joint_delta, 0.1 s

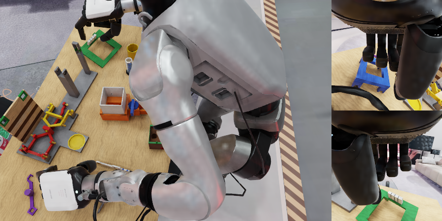R joints -50 -105 65 -24 -4 25 -57, 291 -209 282, 30 14 -94, 89 32 34, 47, tips 6 83 206, -10 180 199, -14 79 131, -32 79 122, -51 87 115. L joints -6 43 3 -12 6 3 20, 232 222 241, 31 -76 -57, -94 -32 -9, 56, tips -51 -75 189, -71 -186 184, -50 -79 119, -66 -78 108, -83 -83 96. Camera -54 359 879, 8 -48 -87, -99 -17 0

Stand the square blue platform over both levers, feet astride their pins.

R500500500500500500500506t500501500 L539491525523483466511496t500500500m500500500
